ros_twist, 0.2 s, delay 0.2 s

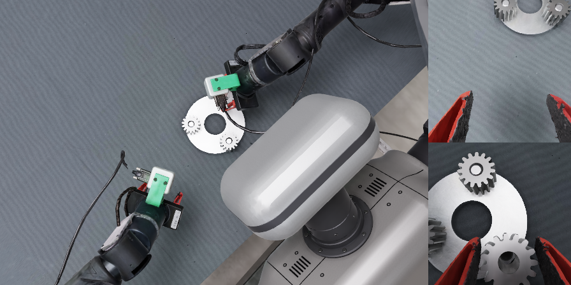R 350 -97 60, 26 49 -83, 88 -47 0, 42. L 282 142 123, 25 -50 -83, -89 -45 0, 62. Camera 151 125 1207, 12 -12 -99, -69 -72 0

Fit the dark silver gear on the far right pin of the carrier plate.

right_twist: {linear: {x: 0.000, y: -0.001, z: -0.003}, angular: {x: 0.00, y: 0.00, z: 0.00}}
right_gripper: {position: 0.000}
left_twist: {linear: {x: 0.000, y: 0.000, z: 0.000}, angular: {x: 0.00, y: 0.00, z: 0.00}}
left_gripper: {position: 0.063}
